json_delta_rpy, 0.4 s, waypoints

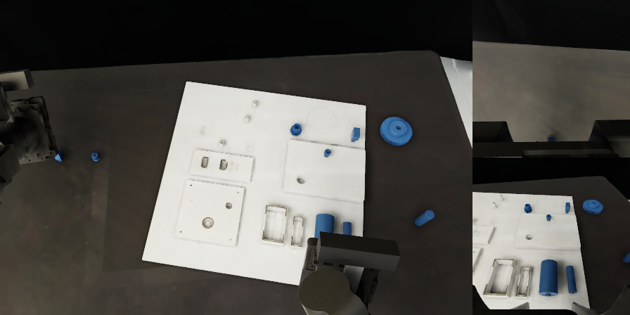R 269 -179 83, 82 -19 -53, -20 -98 3, 52. L 514 301 73, 71 7 -70, 10 -100 0, 29. Camera 154 -14 735, 42 -4 -91, -7 -100 1

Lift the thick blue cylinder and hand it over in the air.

{"right": {"position": {"x": 0.8, "y": 3.6, "z": -12.7}, "rotation": {"roll": 1.2, "pitch": -2.1, "yaw": -1.4}, "grip": 0.71}, "left": {"rotation": {"roll": 0.0, "pitch": 0.1, "yaw": 0.0}, "grip": 0.40}}
